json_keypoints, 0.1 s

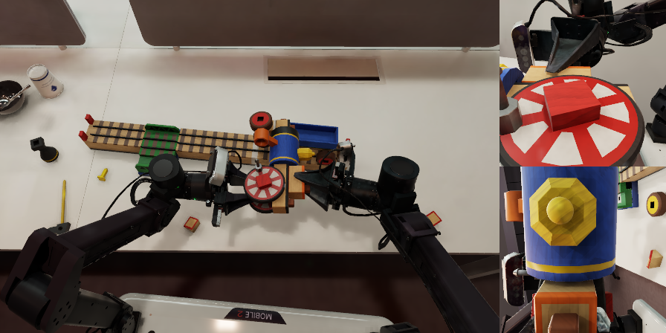R 297 -75 240, 24 95 -19, -12 -17 -98, 31. L 277 14 226, 1 -100 3, -99 -1 13, 31. Camera 15 5 878, 43 4 -90, 8 -100 0
{"right": {"points": [268.1, -188.9, 263.2, 300.5, -70.6, 264.9, 294.3, -79.1, 215.1]}, "left": {"points": [275.5, 134.0, 221.6, 251.5, 13.9, 229.0, 302.5, 14.3, 222.5]}}

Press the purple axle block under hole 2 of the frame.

{"right": {"points": [268.9, -188.9, 263.6, 299.4, -73.1, 250.3, 296.9, -76.5, 230.7]}, "left": {"points": [275.5, 134.9, 222.5, 245.7, 14.7, 230.7, 308.4, 15.3, 222.8]}}
